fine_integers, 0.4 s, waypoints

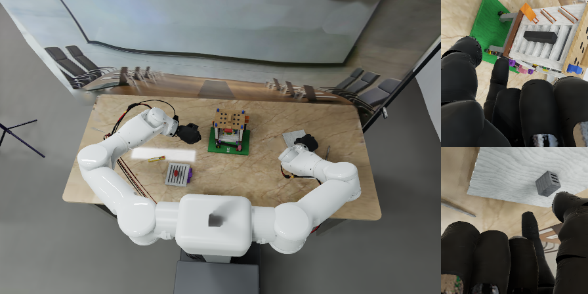R 532 -418 72, 68 22 -70, -31 95 1, 31, tips 5 -126 189, 9 -166 190, -3 -130 114, 11 -124 105, 25 -126 96. L 500 139 181, 52 -4 -85, -22 -97 -9, 24, tips -14 140 200, -13 162 187, -25 138 99, -4 131 97, 12 130 94. Camera -166 -34 1308, 47 3 -88, 5 -100 -1
53233,-41755,7202,-3602,23287,1625,3053,539,-12638,18881,868,-16646,18980,-336,-13031,11407,1111,-12391,10524,2499,-12647,9646,49993,13917,18082,-29796,3690,-8477,2437,-1440,13977,20011,-1342,16207,18744,-2465,13817,9879,-382,13050,9737,1170,12957,9368

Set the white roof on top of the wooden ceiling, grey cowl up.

53072,-41706,6901,-3634,23304,1609,3353,621,-12718,18831,870,-16642,18979,-337,-13031,11406,1110,-12392,10523,2490,-12650,9636,50009,13968,17999,-29786,3692,-8468,2698,-1341,14057,19971,-1333,16190,18736,-2466,13818,9879,-383,13050,9736,1169,12957,9367
